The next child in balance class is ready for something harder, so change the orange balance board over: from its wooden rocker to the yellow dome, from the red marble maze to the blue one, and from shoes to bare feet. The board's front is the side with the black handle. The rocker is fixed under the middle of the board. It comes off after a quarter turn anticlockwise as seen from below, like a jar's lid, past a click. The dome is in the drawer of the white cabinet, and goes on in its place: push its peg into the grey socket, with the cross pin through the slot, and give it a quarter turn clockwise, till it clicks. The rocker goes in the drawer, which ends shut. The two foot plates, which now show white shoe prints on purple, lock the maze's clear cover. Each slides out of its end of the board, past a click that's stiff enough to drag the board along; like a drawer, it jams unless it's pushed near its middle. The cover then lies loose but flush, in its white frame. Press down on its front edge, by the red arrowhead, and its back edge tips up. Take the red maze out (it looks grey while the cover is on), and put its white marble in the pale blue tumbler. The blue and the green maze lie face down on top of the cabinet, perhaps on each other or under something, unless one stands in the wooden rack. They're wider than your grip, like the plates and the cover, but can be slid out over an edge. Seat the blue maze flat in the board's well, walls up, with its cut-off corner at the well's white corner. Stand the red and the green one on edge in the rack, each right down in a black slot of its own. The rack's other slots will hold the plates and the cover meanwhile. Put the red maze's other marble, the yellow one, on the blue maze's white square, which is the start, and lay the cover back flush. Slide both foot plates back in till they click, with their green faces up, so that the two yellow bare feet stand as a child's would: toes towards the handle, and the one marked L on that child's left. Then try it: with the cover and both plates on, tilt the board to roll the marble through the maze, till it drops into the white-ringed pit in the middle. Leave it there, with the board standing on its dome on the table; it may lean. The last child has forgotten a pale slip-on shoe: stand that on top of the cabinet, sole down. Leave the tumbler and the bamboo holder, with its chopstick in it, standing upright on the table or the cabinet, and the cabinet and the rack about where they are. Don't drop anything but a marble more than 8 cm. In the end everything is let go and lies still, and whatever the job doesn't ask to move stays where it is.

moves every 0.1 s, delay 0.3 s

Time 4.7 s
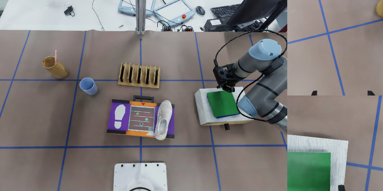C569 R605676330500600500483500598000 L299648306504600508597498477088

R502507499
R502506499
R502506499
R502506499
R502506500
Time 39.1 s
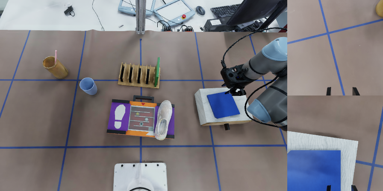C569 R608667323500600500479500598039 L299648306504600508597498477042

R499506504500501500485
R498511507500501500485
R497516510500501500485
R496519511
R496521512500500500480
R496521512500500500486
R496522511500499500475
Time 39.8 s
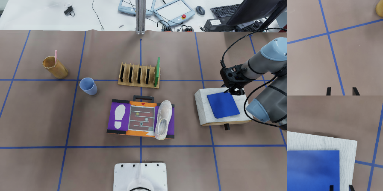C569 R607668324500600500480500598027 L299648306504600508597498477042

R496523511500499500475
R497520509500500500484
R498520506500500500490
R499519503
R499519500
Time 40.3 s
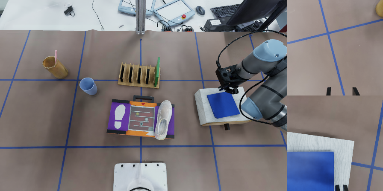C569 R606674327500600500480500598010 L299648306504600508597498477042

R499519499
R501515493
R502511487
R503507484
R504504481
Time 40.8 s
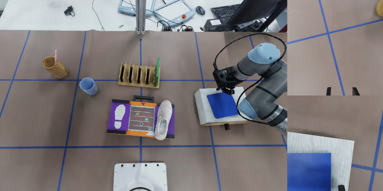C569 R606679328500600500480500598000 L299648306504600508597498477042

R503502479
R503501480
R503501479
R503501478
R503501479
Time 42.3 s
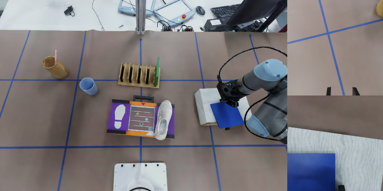C569 R609681314500600500480500598000 L299648306504600508597498477042

R510451451500500500515
R511449445500500500513
R511449443500500500513
R511448441500500499517
R511448441500500499514
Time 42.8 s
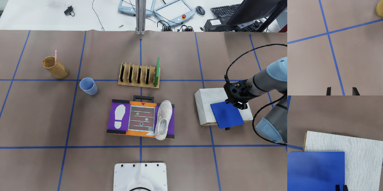C569 R611669307500600500480500598011 L299648306504600508597498477042

R508461455500500500510
R506473469500500500507
R503485482
R502493491
R501497496
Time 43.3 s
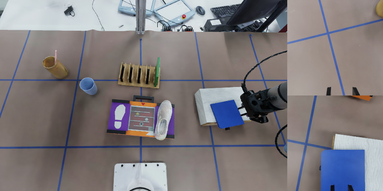C569 R614656291500600500480500598027 L299648306504600508597498477042

R500499498
hold
hold
hold
hold
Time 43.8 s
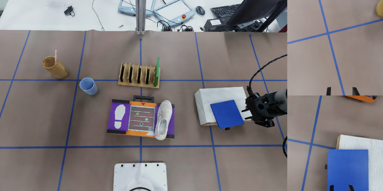C569 R615652287500600500480500598029 L299648306504600508597498477042

R502503500499500499500
R506510499499499495500
R513521497498498490500
R523533494496496483500
R533544491495494476500
R543552486493491469500
R553556481492488463500
R560555477491483457500
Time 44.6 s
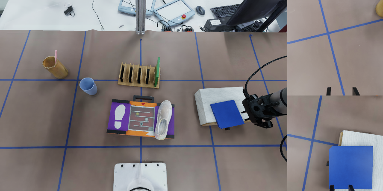C569 R617656286507600499478503598029 L299648306504600508597498477042

R565550475490477451500
R566540475489471447500
R562527477488465443500
R553513482486459441500
R538499488485453440500
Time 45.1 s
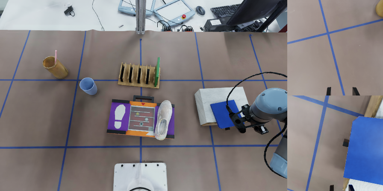C569 R631671281541591495471518594029 L299648306504600508597498477042

R519489494483448440500
R497481500481444441500
R474479504480441443500
R452480505479439446500
R433484503478439449500
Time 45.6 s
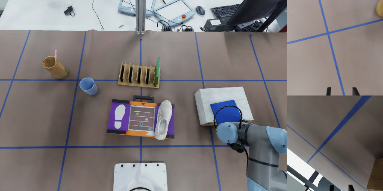C569 R649676275587547516457555572029 L299648306504600508597498477042

R418490498478441452500
R409497491479444456500
R406504484480448460500
R410509478482453465500
R419512475485460470500
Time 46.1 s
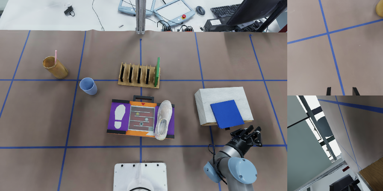C569 R638671276580509560464587535029 L299648306504600508597498477042

R433512476488468476500
R450510480491477483500
R468507486494485489500
R481504492496491494500
R491503496498496496500
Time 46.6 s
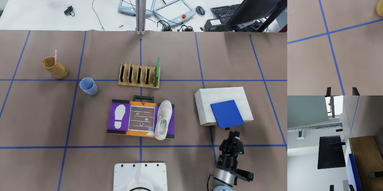C569 R611673270539499592492600504029 L299648306504600508597498477042

R496501498
R498501499
hold
hold
hold
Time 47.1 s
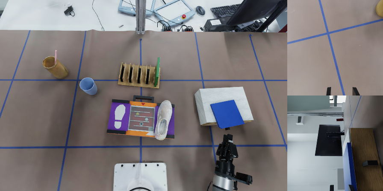C569 R604674267530500595500600500029 L299648306504600508597498477042

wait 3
R502504504
R503508508
R504513512
R504512511
R505513512
R505514513
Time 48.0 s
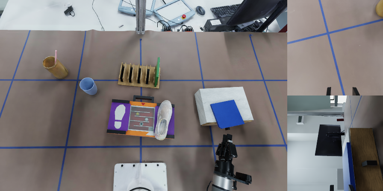C569 R604675268530500595501600500029 L299648306504600508597498477042

R505515515
R504512512
R505510515
R506508517
R507507519
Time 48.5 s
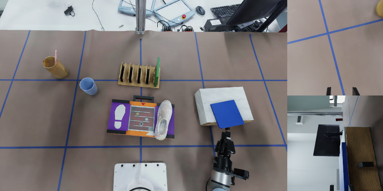C569 R606679271530500595500600500029 L299648306504600508597498477042

R507505521
R508503522
R508502523
R506501518
R504500513
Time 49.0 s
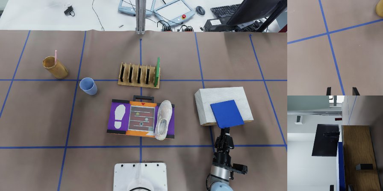C569 R607681276530500595500600500029 L299648306504600508597498477042

R502500507
R501499504500499501470
R501499502500499501470
R501499501500499501470
hold
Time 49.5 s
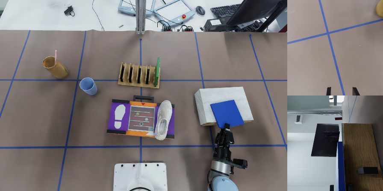C569 R609682281530500595501600500029 L299648306504600508597498477042

R500500500500500500481
R500500500500500500487
R500500500500500500487
R500500500500500500487
hold
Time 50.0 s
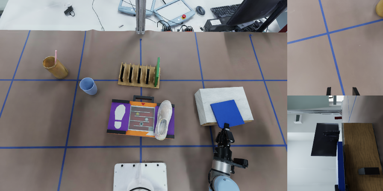C569 R609681282529500596500600500013 L299648306504600508597498477042

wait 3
R500494500
R500488500
R500487500
R500483498
R499481497
R499479497
R499477497
R499479497
R499478496
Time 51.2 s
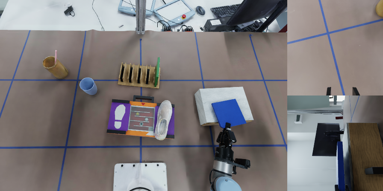C569 R609678282529500596500600500013 L299648306504600508597498477042

R499478496
R499477495
R499476495
R499476495
R499476495
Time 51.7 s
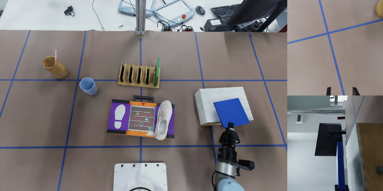C569 R608672281529500596500600500013 L299648306504600508597498477042

R499478496
R499482497
R499484497
R499485497
R499486497
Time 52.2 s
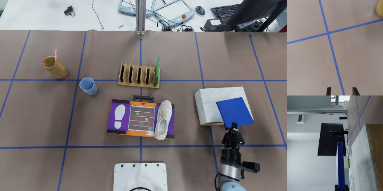C569 R608664279529500596500600500013 L299648306504600508597498477042

R500486497
R500487497
R500488498
R500489498
R500490498
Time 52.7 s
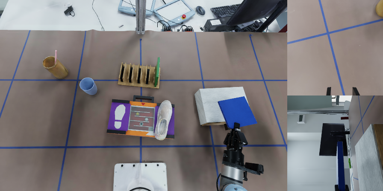C569 R608660278529500596500600500013 L299648306504600508597498477042

R500491498
R500492498
R499493498
R499493498
R500494499
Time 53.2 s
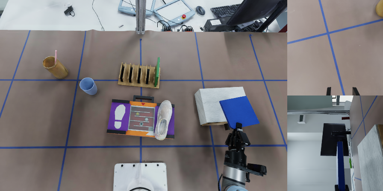C569 R608656278529500596500600500013 L299648306504600508597498477042

R500494499
R500495499
R500495499
R500495499
R500496499
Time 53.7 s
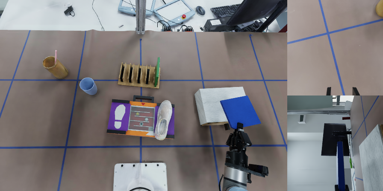C569 R608654277529500596500600500013 L299648306504600508597498477042

R500496499
R500496499
R500496499
R500495499
R500495499
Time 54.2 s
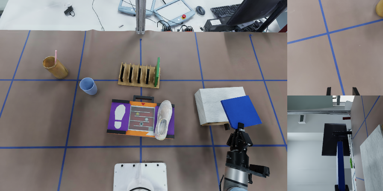C569 R607653277529500596500600500013 L299648306504600508597498477042

R500496499
R500497499
hold
hold
hold
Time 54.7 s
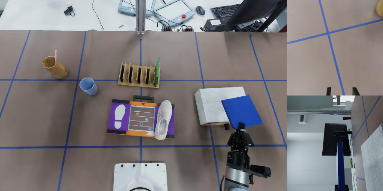C569 R607652277529500596500600500013 L299648306504600508597498477042

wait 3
R499500500501500503490
R497500500502500506490
R496500501503500510490
R494500501505500515490
R492500501506500520490
R490499502508500524490
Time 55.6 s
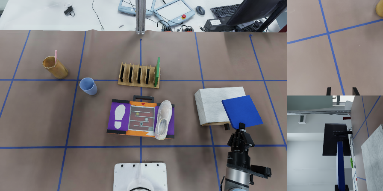C569 R607651277529500596498600501013 L299648306504600508597498477042

R489499502509500528490
R487498502511500531490
R486498502512500534490
R485498503513500537490
R484498503513500540490
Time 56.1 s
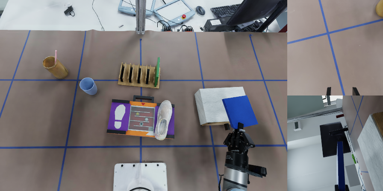C569 R605651277530500596477597507013 L299648306504600508597498477042

R484497503514500542490
R483497503514500544490
R483497503515500545490
R482496503515500546490
R482496504515500547490
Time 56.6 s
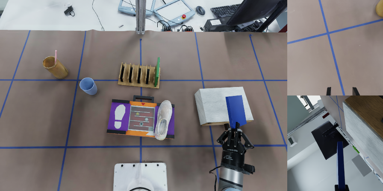C569 R601650278530500596442579518013 L299648306504600508597498477042

R482496504516500547490
R482496504516500546490
R482496504515500546490
R482496504515500545490
R483496504514500543490
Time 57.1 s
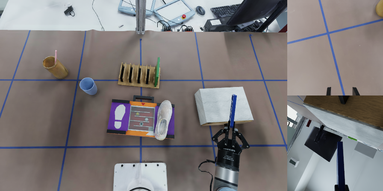C569 R596649278530500595412539527013 L299648306504600508597498477042

R484496504514500541490
R485496504513500539490
R486496503512500536490
R487496503511500534490
R488496503510500530490
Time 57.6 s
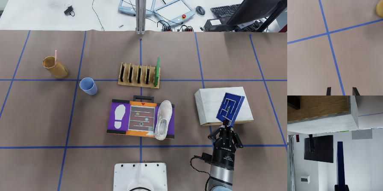C569 R591648279530500595405492530013 L299648306504600508597498477042

R489497503509500526490
R491497503507500522490
R492498502506500518490
R494499502504500513490
R496499501503500508490
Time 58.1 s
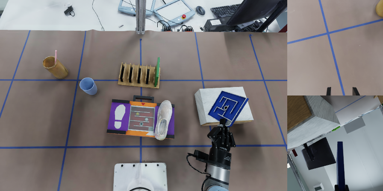C569 R587646280530500595414457527013 L299648306504600508597498477042

R498500501502500504490
hold
hold
hold
hold
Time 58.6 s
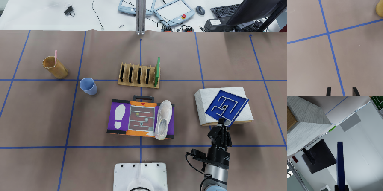C569 R585646280530500595420445525012 L299648306504600508597498477042

R498500501501500503490
R495499501503500511490
R492497502507500521490
R489496503509500529490
R488495503511499533490
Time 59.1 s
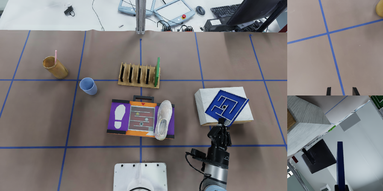C569 R585646280530499595421444525012 L299648306504600508597498477042

R489495503510499529490
R492496502507500521490
R495498501504500513490
R497499501502500507490
R499500500501500503490
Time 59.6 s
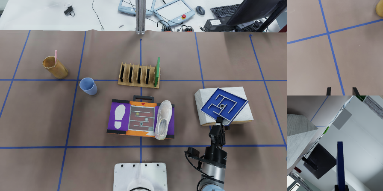C569 R582645281530499595439423519012 L299648306504600508597498477042

hold
hold
hold
hold
L509499505500503500500
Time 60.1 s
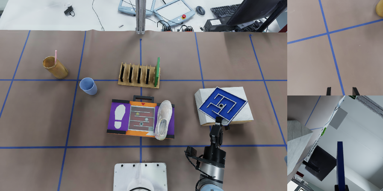C569 R581645281530499595446418517012 L299648306504600508597498477042

L535498519500510502500
L576496536500521503500
L627494550501534504500
L614495543501530504500
L654495541502539503500
L620497527501530502500
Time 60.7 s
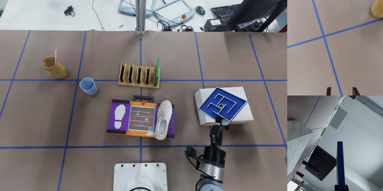C569 R581645281530499595446418517012 L307647310503600508595499470042

L661496519502539500500
L626497511502530500500
L667495498502539498500
L630496494502530498500
L664492477503537496500
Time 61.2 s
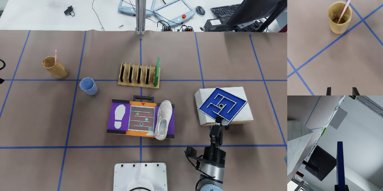C569 R581645281530499595445418517012 L347646323503600508579503438042

L626493478502528496500
L650488462503533494500
L613490467502525495500
L625486455502528493500
L620484449502527492500
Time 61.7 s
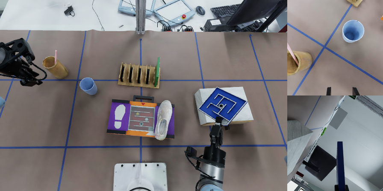C569 R581645281530499595445418517012 L387645322507599508555503417042

L593486458501522494500
L574487463501517494500
L547491476501511496500
L528494485501507498500
L515497492500504499500
